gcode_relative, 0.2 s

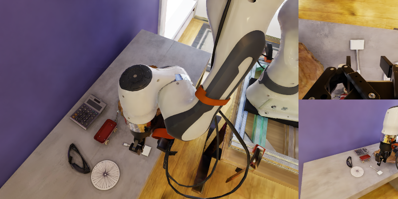R 373 371 106, -3 2 -100, -2 100 2, 58. Camera 259 589 754, 21 -50 -84, -92 -39 0

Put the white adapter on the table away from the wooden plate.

M2
